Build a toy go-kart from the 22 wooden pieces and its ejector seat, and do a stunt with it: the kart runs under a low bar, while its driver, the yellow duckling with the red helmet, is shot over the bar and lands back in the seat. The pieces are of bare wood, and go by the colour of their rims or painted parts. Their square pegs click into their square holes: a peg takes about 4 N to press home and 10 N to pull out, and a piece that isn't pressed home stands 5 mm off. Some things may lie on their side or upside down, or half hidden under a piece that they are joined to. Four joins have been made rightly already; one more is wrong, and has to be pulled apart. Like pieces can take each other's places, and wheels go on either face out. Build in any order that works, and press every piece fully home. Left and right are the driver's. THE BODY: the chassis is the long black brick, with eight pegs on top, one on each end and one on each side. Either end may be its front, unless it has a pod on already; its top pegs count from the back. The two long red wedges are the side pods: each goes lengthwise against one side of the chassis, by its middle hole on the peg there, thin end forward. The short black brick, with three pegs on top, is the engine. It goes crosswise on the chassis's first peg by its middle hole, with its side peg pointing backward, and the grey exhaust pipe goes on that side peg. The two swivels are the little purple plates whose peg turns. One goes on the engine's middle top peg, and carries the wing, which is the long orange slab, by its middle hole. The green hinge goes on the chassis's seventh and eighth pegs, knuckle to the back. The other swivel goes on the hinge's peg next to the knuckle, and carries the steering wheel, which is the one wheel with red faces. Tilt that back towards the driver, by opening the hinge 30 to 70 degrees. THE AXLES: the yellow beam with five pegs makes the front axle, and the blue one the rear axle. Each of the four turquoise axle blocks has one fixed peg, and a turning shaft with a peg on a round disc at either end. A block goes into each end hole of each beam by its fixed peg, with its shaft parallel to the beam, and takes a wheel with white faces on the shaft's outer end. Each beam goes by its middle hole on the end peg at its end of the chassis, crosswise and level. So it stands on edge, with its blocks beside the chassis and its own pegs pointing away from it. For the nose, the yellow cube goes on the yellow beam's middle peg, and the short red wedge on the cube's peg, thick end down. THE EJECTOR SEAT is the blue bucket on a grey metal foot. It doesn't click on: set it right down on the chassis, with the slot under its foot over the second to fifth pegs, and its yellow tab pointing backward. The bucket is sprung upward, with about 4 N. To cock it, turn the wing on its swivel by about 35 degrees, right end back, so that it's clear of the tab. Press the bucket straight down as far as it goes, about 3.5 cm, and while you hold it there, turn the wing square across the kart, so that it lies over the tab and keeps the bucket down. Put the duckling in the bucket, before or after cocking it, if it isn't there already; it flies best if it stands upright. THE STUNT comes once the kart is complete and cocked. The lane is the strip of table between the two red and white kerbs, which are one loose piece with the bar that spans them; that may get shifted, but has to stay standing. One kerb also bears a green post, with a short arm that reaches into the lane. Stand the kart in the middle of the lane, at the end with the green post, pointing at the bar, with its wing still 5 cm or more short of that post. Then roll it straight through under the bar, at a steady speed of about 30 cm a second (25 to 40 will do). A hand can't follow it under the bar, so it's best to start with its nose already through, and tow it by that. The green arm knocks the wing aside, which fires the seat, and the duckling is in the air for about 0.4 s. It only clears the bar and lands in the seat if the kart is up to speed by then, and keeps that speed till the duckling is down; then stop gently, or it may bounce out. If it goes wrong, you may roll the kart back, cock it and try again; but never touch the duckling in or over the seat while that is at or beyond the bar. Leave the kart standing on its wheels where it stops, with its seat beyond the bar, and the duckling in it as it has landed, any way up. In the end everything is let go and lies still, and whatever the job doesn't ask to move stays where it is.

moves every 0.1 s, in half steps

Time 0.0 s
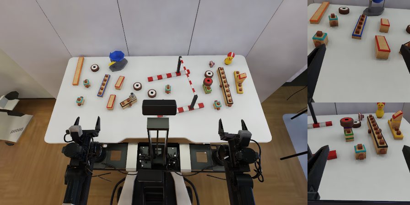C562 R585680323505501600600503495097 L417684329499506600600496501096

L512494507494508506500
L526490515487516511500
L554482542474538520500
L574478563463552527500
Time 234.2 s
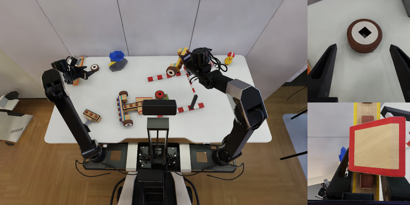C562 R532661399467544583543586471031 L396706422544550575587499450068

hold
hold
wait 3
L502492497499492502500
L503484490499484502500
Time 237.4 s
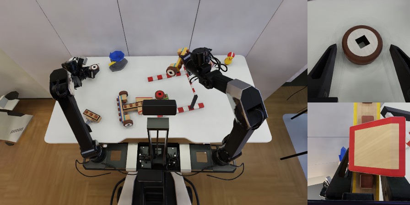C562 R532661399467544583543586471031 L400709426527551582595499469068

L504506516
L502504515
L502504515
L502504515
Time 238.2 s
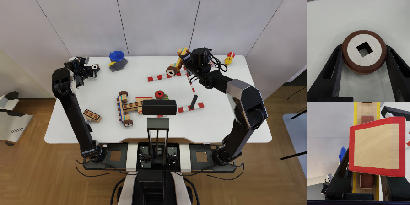C562 R532661399467544583543586471031 L401711429527551582595499469051

L498496503502500501460
L498496503502500501460
L499496502
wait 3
R490500489501492491490 L500480500
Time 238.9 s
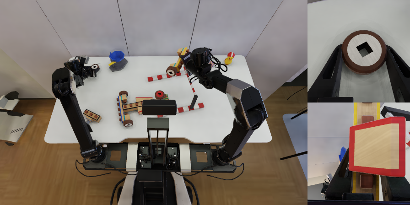C562 R532661399466545583544585472031 L401711429527551582595499469051

R481502482503484483490 L500462500
R456504457505466468490 L526436480491496480490
R438502440510450457490 L552418459482492464490
R426502425513440452490 L585424432470490449490
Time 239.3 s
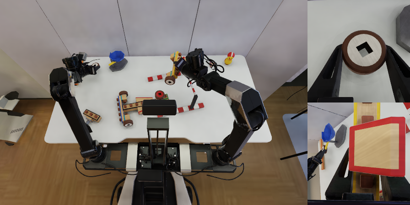C562 R525664392459550576566574487031 L405703426531554579595484474051

R427502424515438451490 L601436416463486441490
R426504421517436452490 L609452404454484440490
R426502421519434453490 L606456400450484442490
R428502417521432457490 L603454398449484449490
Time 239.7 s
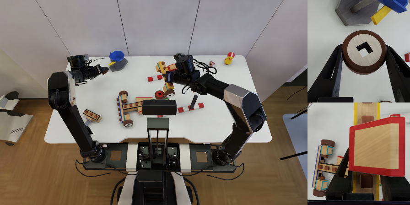C562 R509665375446560559584541536031 L427693407547561564578437503051

R428504417522430459490 L599456396447482452490
R431508417524430461490 L598456391443480454490
R434508416524430463490 L596458390441478458490
R439508419522432467490 L593458388440478464490
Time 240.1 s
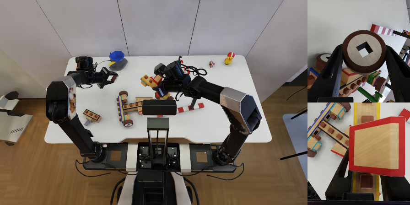C562 R496667359439568540562509578031 L445686387558567545550426545051

R441506423522434471490 L591460387439478466490
R458502445517452480490 L589466395445480474490
R473502463510470487490 L587470405456484481490
R489498484505488496490 L570480437477494491490
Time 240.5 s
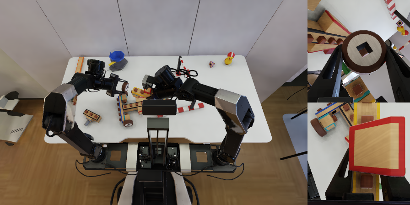C562 R489668349437572529536494593031 L462681369565570530529441576051

R496498495 L550492463
L526500483
L511502490
hold
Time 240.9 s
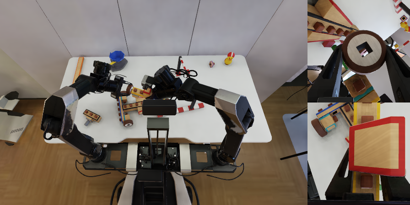C562 R489668349437572529535493593031 L466680365565570529529442576051

hold
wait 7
L498486487
L497470475499500502490
L494460466500502504490
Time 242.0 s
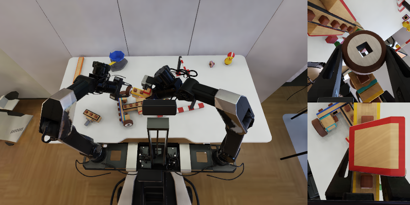C562 R489668349437572529535493593031 L466679363564572527530444577051

L495454469
L500472481
L505488491
L504498498
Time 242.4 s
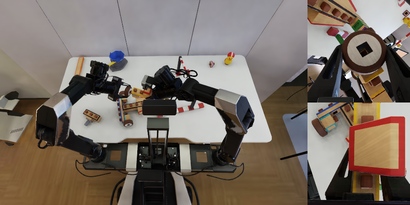C562 R489668349437572529535493593031 L466674358564572527531443576051

hold
hold
hold
L505500503
L509502501
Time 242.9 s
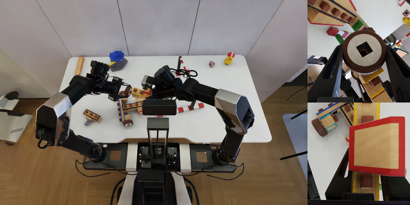C562 R489668349437572529535493593031 L466673358564572528531443576051

L512502500
L509502496
L508500498
L508500498
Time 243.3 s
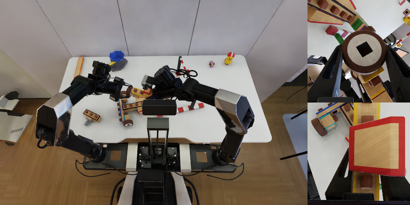C562 R489668349437572529535493593031 L468674358564572528531443576051

L505502499
hold
hold
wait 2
R493494500501498503490 L509498496
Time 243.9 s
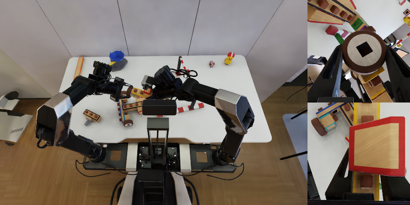C562 R489668349437572529535493593031 L468674358563572528531444577051

R486488503503498507490 L516498493499504497490
R485488502503498507490 L514496492499506497490
R480482502505496508490 L518496490500508496490
R477478503506496510490 L520496486499508495490
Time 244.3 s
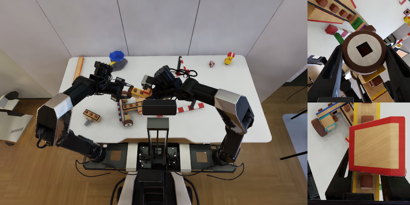C562 R489668349437572529535493593031 L469674358563572528531443576051

R475476503507496511490 L523494486499512490490
R472474504506496513490 L525494482499514486490
R473474502506496513490 L525494482497512493490
R473474502506494513490 L527494481494512506490
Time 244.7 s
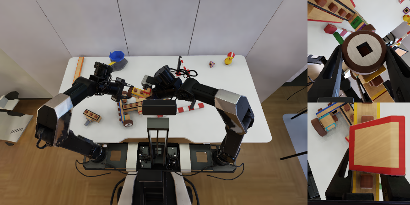C562 R489668349437572529536494593031 L469674357563572528531443576051

R472474504506494513490 L527492481495508504490
R474474505509496512490 L529494482495504492490
R472474504509496512490 L527494481499508486490
R472474504506496513490 L526492480503514483490
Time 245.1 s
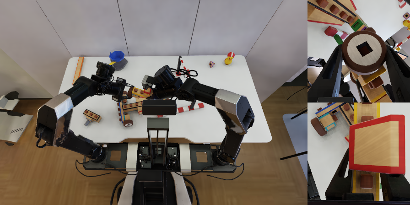C562 R489668349437572529536493593031 L470674358561574529530444578051

R473474502506496513490 L522490483500514488490
R473476502507496511490 L521490485497514493490
R480482502505496508490 L517492487498512496490
R486490503504498505490 L512494491498508496490
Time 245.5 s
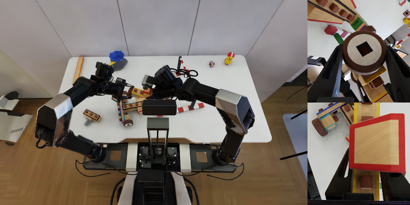C562 R489668349437572529536493593031 L470674357563572529530444577051

R489494503502498504490 L509496493499506497490
R492498502501498503490 L507498497
R495498501 L504498498499504497490
R497502501500498500490 L502498501498502499490
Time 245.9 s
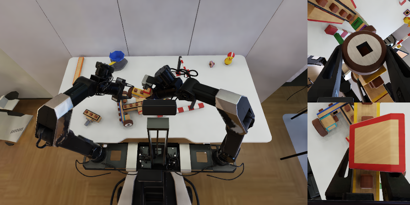C562 R489668349437572529535494593031 L470674357563572528531444577051

R503508499499500497490 L498500503500500500490
R504510500 L497500505
R504508500 L498500503
R503506499
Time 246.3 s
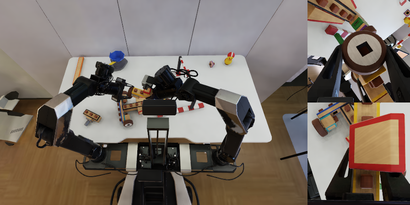C562 R489668349437572529535494593031 L470674357563573528531444577051

R503506499
R503506499
R503506499
R503506499
R503506499
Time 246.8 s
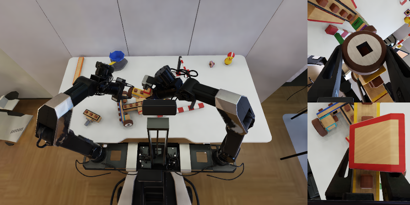C562 R489668349437572529535493593031 L470674357563572528531444577051

R503504499
R502504501
hold
R505506499498500496490 L495500504499498502490
R511510497497502493490 L491502507496496502490
R512512496495502492490 L489502507496494502490
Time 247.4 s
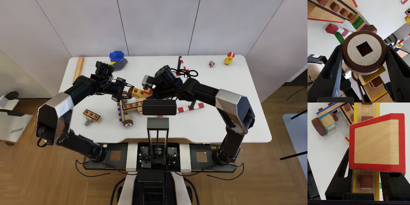C562 R489668349437572529535493593031 L470674357564573526531445577051

R511512497497502493490 L489502510500496504490
R511510497496502495490 L489502510502498508490
R509512496496500495490 L489500510506496506490
R509512496496500495490 L489500507510492503490
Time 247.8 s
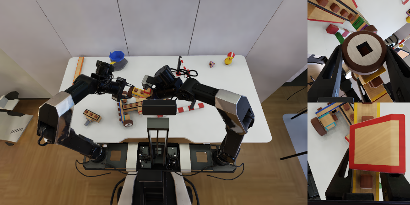C562 R489668349438573529536493593031 L470674358563573527532444577051

R510512494496500495490 L490502506507492504490
R509510493496500495490 L490500506501492503490
R509510493496500495490 L490500506499494502490
R510510494496500495490 L490500506
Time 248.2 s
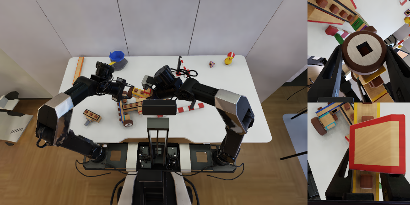C562 R489668349438573529535493593031 L470674358563573528531443576051

R509508496496502495490 L489500507501494503490
R508508495 L490500508
R508508495 L490500508
R508508495 L490500508
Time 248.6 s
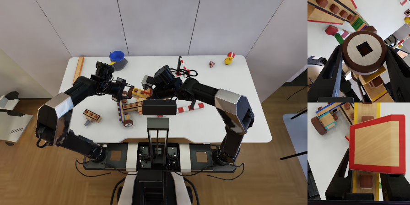C562 R489668349438573529535493593031 L470674357563573528531444576051

R508508495 L489500507
R508508495 L490500508
R504504498499500497490 L495500504501498503490
R499500497500498500490 L497498501500498500490
R496498500501500503490 L501498498498500499490
R493494500 L505496496
R495494501 L505496496498502499518
R495496501 L504496498499502497518
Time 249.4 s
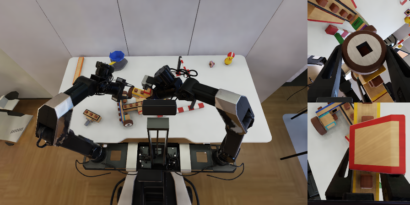C562 R490669349438574529535493593031 L470674358563572528531443576059

R495496501 L504498498500502500516
R491490504503500507490 L502502497
R492486502503498507490 L503504495
R492486502503498507490 L503504495
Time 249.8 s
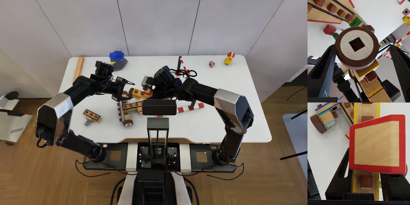C562 R489669349438574528535494594031 L470673358563572529531443576068

R495488501 L501502494
R496490502 L500502496
R499494502 L502502497
hold
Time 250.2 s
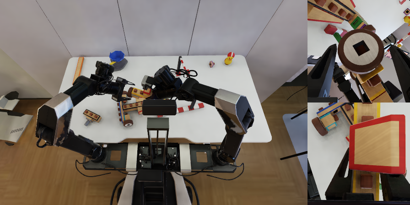C562 R489668349437572528535493594031 L470674358563572528531443576068

hold
hold
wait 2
L489488496
L477474491
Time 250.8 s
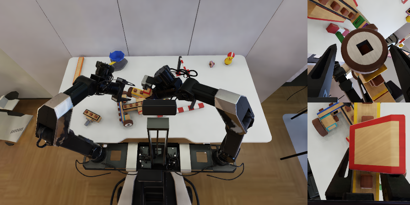C562 R489668349437572528535493594031 L469673356563573526533445577068

L454440484505504499500
L436414478510508499500
L449422488530528504500
L473446502549550508500
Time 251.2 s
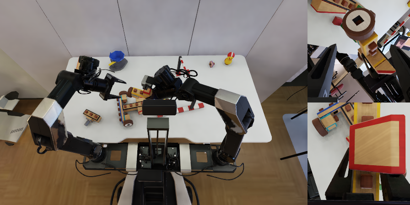C562 R489668349437572528535493594031 L461660353566571525547435560068

L490478508555558509500
L496500511553558508500
L498516508555556509494
L498528508555554509494
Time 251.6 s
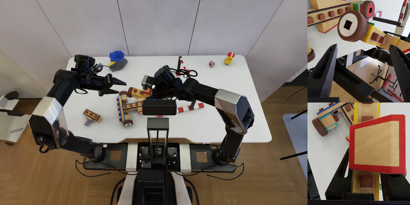C562 R489668349437572528535493594031 L461660354572565523567426504065

L498540503556554508493
L498546503559554507500
L496558500559552507495
L497566498559550507500
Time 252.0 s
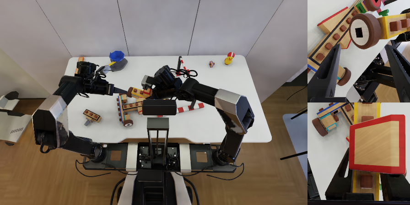C562 R489668349437572528535493594031 L461668354577560521562438452059

L495578497561548506495
L496586495562548505500
L495600492562544505500
L497610493561542504500
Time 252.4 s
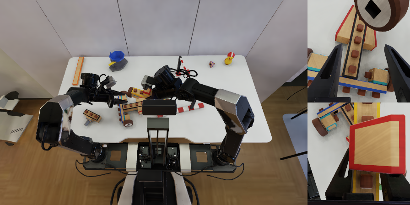C562 R489668349437572528535493594031 L461685354583552520534481408054

L502606492545532503500
L508600495528522503500
L511570497513512501500
L514546497
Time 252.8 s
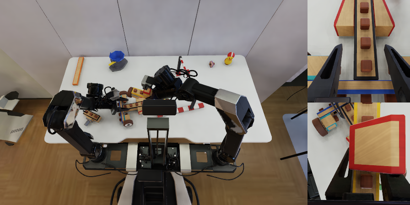C562 R489668349437572528534493594031 L462700354585550519521501402054

L510520499
L503508499
hold
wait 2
L512510503
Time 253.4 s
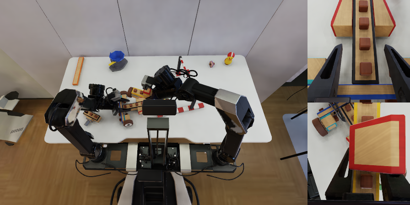C562 R489668349437572528534493594031 L463702354585549519521500402054

L524516503499500502500
L528520500
L517514499
L513512498
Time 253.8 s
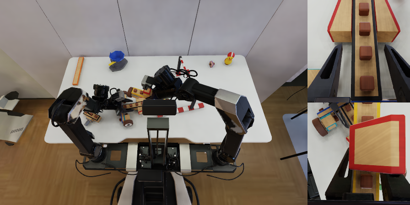C562 R489668349437572528534493594031 L467704354585550518521500402054

L513510501
L515510502
L513510501
L512508500
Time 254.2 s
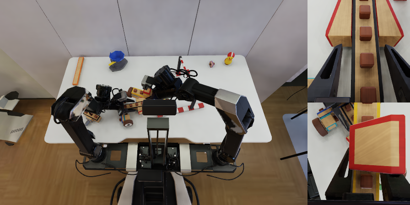C562 R489668349437572528534493594031 L470706355585550518521500402054

L512508500
L512508500
L507506500499500502460
L503504499499500502460
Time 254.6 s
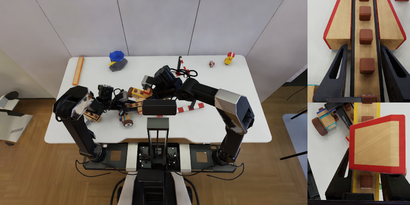C562 R489668349437572528535493594031 L471707355584550518521500402036

L503500499500502500460
L501500498500500500469
L501502498498500499469
L501500498500502500469
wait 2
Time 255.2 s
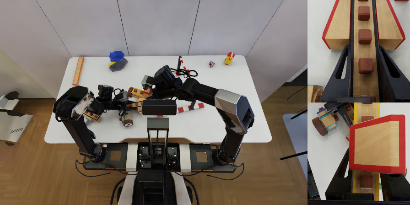C562 R489668349437572528535493594031 L471707355584550518521500402031

hold
hold
R507492504494508506490
R515486506487516513490
R538470511474534529490
